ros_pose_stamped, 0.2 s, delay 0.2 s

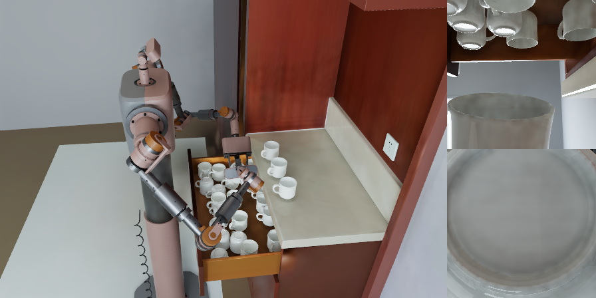R 390 -88 296, 7 81 -58, 100 -2 9, 75. L 413 8 241, -3 -83 -56, 100 -5 2, 78. Camera 111 -1554 1440, 12 82 -56, 99 -14 0
right_pose: {position: {x: 0.3902, y: -0.0878, z: 0.2957}, orientation: {x: -0.620, y: -0.637, z: -0.353, w: 0.292}}
right_gripper: {position: 0.0751}
left_pose: {position: {x: 0.4127, y: 0.0080, z: 0.2413}, orientation: {x: 0.645, y: 0.605, z: -0.334, w: 0.327}}
left_gripper: {position: 0.0780}

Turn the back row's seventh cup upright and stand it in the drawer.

right_pose: {position: {x: 0.3902, y: -0.0879, z: 0.2956}, orientation: {x: -0.620, y: -0.637, z: -0.353, w: 0.292}}
right_gripper: {position: 0.0451}
left_pose: {position: {x: 0.4015, y: -0.0027, z: 0.2787}, orientation: {x: 0.622, y: 0.531, z: -0.407, w: 0.406}}
